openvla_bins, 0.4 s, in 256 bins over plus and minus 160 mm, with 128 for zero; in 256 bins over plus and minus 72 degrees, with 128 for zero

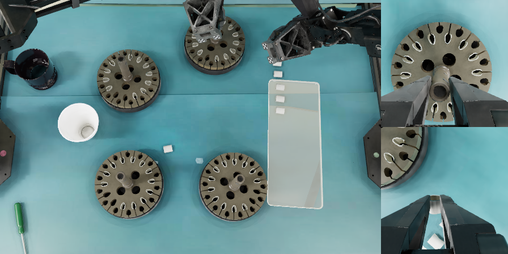R 181 -188 812, -42 -12 90, 80 -51 31, 8. L 61 -217 776, 41 25 88, 0 96 -28, 16. Camera 797, 1 -28 -96

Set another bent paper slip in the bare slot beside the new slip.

100 141 122 147 112 113 0 128 128 128 128 128 128 0
